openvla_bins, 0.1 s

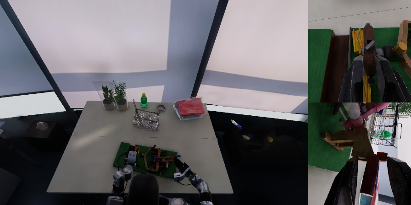R 144 391 976, -61 -40 69, -11 -81 -57, 33. L -125 363 994, 16 -25 96, 98 16 -12, 15. Camera 1073, 3 -69 -73

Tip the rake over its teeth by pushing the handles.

123 127 128 128 128 128 107 122 127 129 128 127 128 0
